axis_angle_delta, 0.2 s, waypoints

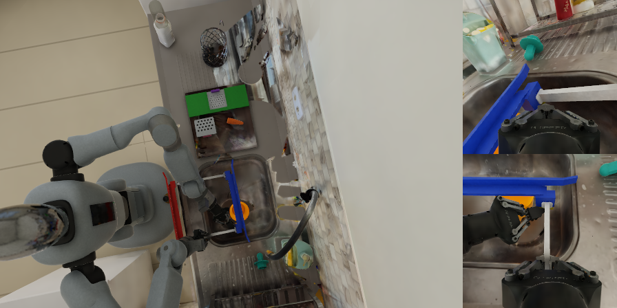R 414 -197 13, 41 -3 -91, 1 -100 3, 10. L 528 -196 -27, 47 -77 -42, -88 -36 -31, 0. Camera 537 16 1456, 3 9 -100, 98 -19 1

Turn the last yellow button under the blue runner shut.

right rotation: -0.84 0.38 -0.39 0.4; gripper: 0.0
left position: -1.1 1.4 0.8; rotation: -0.06 -0.96 0.26 0.4
